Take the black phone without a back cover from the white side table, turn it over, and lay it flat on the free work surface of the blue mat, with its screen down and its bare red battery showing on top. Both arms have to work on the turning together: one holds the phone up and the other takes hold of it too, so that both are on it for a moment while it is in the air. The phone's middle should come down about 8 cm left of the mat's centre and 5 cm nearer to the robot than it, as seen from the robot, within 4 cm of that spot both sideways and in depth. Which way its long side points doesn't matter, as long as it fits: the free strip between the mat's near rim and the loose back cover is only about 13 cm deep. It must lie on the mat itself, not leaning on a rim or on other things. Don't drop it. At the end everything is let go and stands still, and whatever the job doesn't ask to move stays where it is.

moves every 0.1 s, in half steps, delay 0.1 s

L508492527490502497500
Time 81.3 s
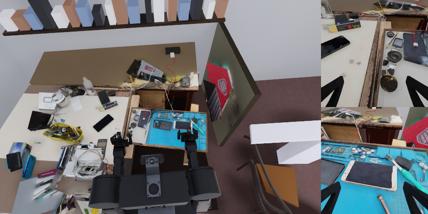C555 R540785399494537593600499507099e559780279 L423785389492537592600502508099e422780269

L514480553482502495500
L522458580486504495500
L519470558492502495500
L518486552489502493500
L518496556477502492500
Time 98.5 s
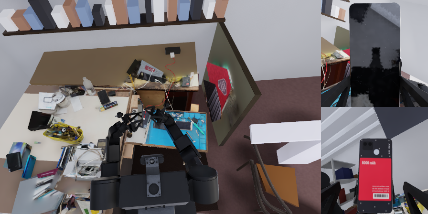C555 R473722395426434488456533584099e548761344 L463725390584487553546467418075e410774302

L502496498
hold
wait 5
R482486497
R464470493
R459460487502500504500
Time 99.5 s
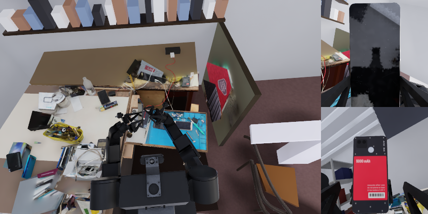C555 R470722395425435488456535583099e546761344 L464724389584486552546468417075e411774302

R469456485504502506500
R481470490502502504495
R489478491502500504495
R493488493e506496504
R496492496e510496505
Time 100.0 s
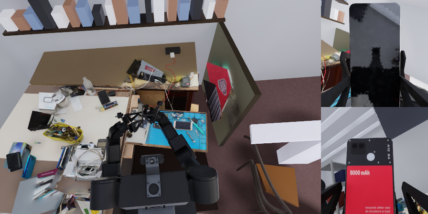C555 R463714394428432489455534583094e540762343 L464724389584486552546468417075e411774302

R497498492504500496467
R506498498504502496467
R508498499502502498481
R508500503502502498487
R508500501502502498487
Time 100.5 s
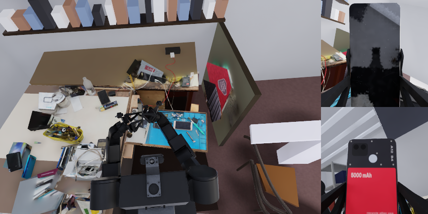C555 R462713393428431488455533583076e540761344 L464724389584486553546467418075e412774302

R506502502500502498487
R506502502
R504504502
R502504502
R502504502
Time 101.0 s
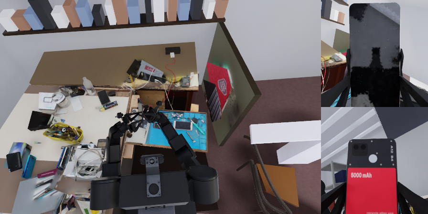C555 R462713392428432488455533583076e540761344 L464723389584485553546468417075e412774302

R502504502
R502504502
R502504502
L498500500498500500522
L498500500498500500522
L498498498500500498516
R498494496
R496494496
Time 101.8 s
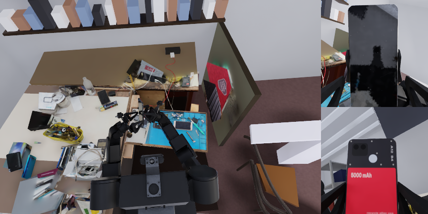C555 R463714393426433489456534583076e542761344 L464723389584486553546467417096e412775301

R496496498
R498498498
R521508508502500498490 L481504488500498500500
R547518516502500494490 L462506475500494500500
R549544516506502476490 L449506480500484502500
R541558509513504463490 L453498488500476502500
R530552500515504461490 L466494495502478502500
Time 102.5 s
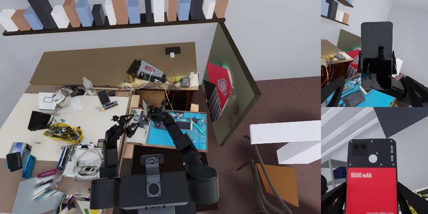C555 R471720395422439488460535584076e549760344 L457724386580486558551466421096e410775296

R524546496515504463490 L478492494504482500500
R525540492517502463490 L490498499502490502500
R525544490517502463490
R527546490515502463490 L504500502
R527546490515502465490 L504500502
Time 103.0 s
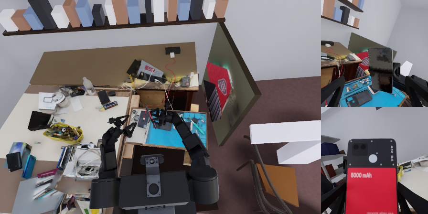C555 R476734394406470485475536590076e562758344 L452724385574486566560468426096e410776292

R527550488515502463490 L504500502
R527548490515502463490 L504500502
R527550488515502463490
R527552488513502465490
R527552486513502465490
